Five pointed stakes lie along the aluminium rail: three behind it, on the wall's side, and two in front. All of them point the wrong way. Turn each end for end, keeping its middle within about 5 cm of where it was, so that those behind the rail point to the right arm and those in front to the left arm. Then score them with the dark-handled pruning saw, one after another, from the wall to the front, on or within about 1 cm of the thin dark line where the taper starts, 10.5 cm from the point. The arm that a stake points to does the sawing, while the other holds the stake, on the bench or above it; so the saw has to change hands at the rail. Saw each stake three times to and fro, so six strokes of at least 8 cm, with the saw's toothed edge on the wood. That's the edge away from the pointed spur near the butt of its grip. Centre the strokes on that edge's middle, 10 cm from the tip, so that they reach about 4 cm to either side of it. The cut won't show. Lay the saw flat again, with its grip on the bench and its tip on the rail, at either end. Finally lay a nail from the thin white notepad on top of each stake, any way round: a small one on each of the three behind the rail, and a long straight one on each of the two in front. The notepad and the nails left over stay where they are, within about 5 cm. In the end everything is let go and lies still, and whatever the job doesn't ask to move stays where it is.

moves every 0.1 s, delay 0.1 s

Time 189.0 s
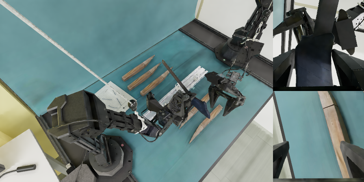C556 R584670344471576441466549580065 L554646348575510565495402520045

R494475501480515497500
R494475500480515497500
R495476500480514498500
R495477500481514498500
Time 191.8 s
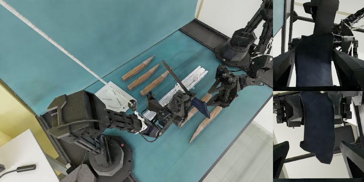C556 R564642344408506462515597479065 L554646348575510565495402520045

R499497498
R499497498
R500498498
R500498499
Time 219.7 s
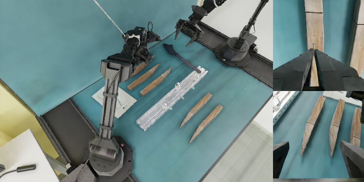C556 R555658442445531422416480551064 L499684425498600499567501426000

L500510499
L500510500
L500509500
L500510499
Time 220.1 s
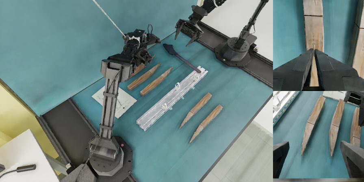C556 R555658442445531422416480551064 L499687425498600499567501426000

L499508499
L500505499
L500503499
L500502500
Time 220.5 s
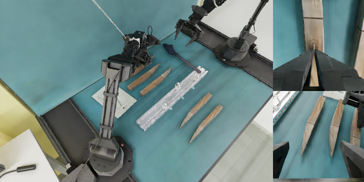C556 R555658442445531422416480551064 L499689425498600499567501426000

hold
hold
hold
hold
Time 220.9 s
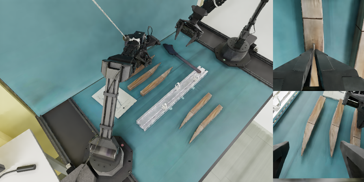C556 R555658442445531422416480551064 L499689425498600499567500426000

L500500500500501499514
L500500500500501499511
L500499500499500500507
hold
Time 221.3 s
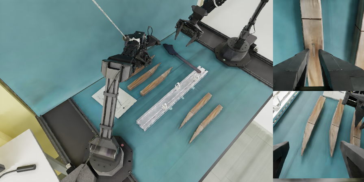C556 R555658442445531422416480551064 L499689425498600499566500425011

L500496501
L500494501
L500486501
L500479501
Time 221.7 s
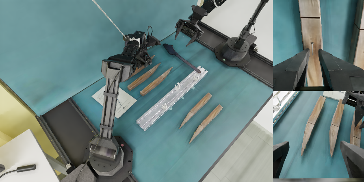C556 R555658442445531422416480551064 L499689424498600497566499425011

L492476495501499500500
L484473489501498500500
L475477481500496500500
L466483476499495500500
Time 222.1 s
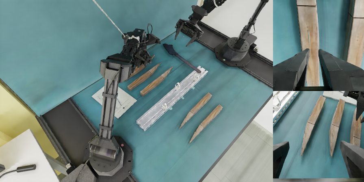C556 R555658442445531422416480551064 L497684421498600496567498425011

L462487476500494500500
L462489475500493500500
L464489474500494500500
L465490473500494500500
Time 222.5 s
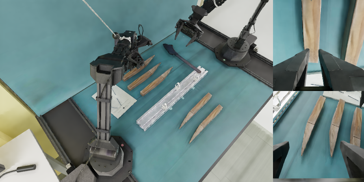C556 R555658442445531422416480551064 L486681412498600494571497430011

L464491473501493500500
L464492472501493500500
L464492473501493500500
L464493472501492500500
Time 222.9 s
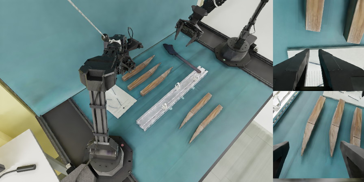C556 R555658442445531422416480551064 L476679403498600494576497435011

L464494471502492500500
L464495471502492500500
L466498473502492500500
L471502476502492500500
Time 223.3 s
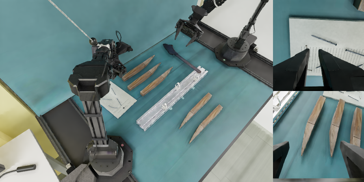C556 R555658442445531422416480551064 L464677393499600496581498442011

L476503481502493500500
L483503486501495500500
L489508491
L493512494
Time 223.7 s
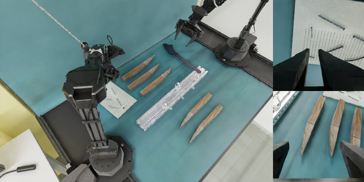C556 R555658442445531422416480551064 L458677388499600498585500448011

L495513495
L495513495
L495513495
L495511495
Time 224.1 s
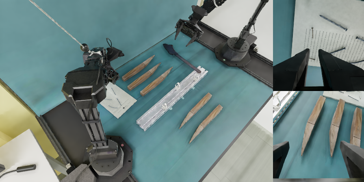C556 R555658442445531422416480551064 L457680387499600499585500448011

L496511496
L496513496
L496513496
L496510496
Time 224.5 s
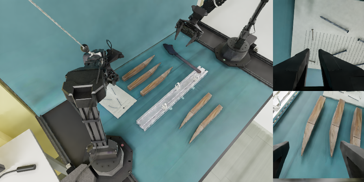C556 R555658442445531422416480551064 L457682387499600499585500448011

L496508496
L496507496
L497506496
L497506496
L496506496
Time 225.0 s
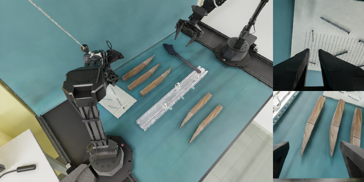C556 R555658442445531422416480551064 L457683387499600499585500448011

L497504497
L498502498
hold
hold
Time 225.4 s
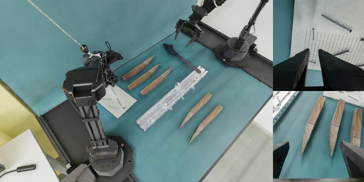C556 R555658442445531422416480551064 L456684386499600498586500449011

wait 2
L500508500500500500509
L500515502500500500509
L499512501500501500506
L500511500
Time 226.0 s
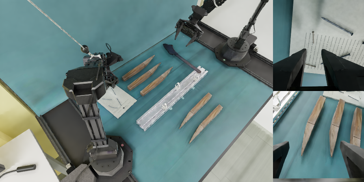C556 R555658442445531422416480551064 L456687386499600498586499448019

L499511500
L500513500
L500511501
L500509501
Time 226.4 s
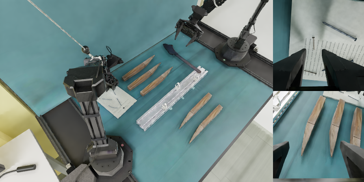C556 R555658442445531422416480551064 L456691386499600498585499448020

L500506500
L500506500
L500507499
L500508499
